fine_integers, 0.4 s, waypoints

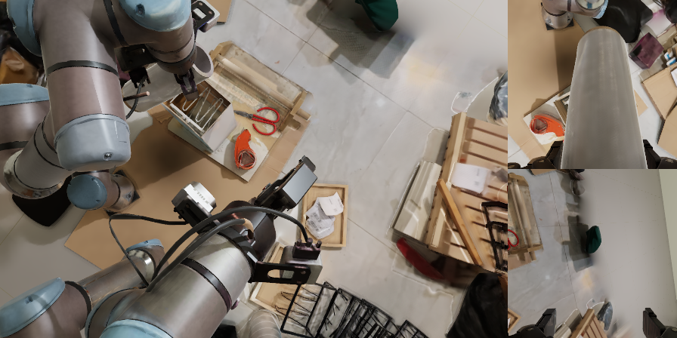R 516 -106 756, 75 17 -64, 64 3 76, 87. L 477 203 595, -3 16 -99, 24 96 15, 79. Camera 453 -96 1204, 5 7 -100, 82 -57 0
51613,-10638,75575,16501,18369,9469,8736,47736,20340,59538,-3661,-30559,-2454,7867

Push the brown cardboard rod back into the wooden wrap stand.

50631,-16366,80806,16249,16490,9729,8760,47820,20256,60096,-3174,-30801,-2570,3799
